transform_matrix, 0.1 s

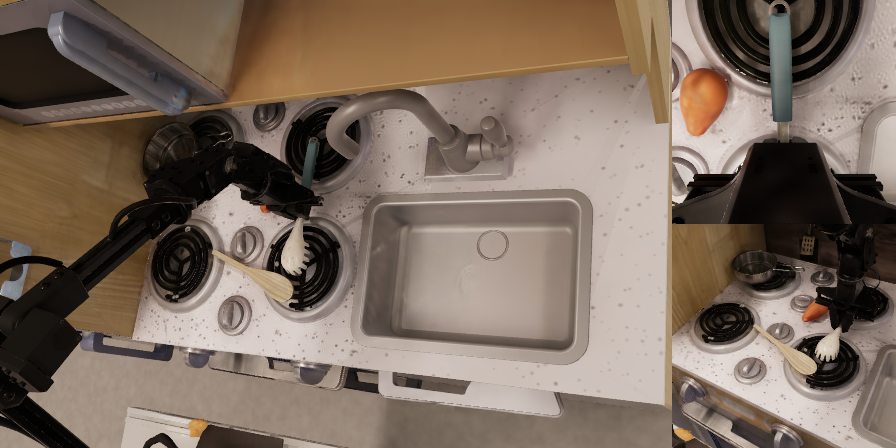R 347 -59 108, 0 0 -100, -4 -100 0, 10. Camera 139 -503 767, 24 49 -84, 11 -87 -48
matrix: 0.999 -0.040 -0.005 0.347 -0.040 -0.999 0.004 -0.059 -0.005 -0.004 -1.000 0.108; gripper: 0.010

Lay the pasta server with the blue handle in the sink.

matrix: 0.999 -0.050 0.016 0.349 -0.050 -0.999 -0.002 -0.060 0.016 0.001 -1.000 0.134; gripper: 0.000
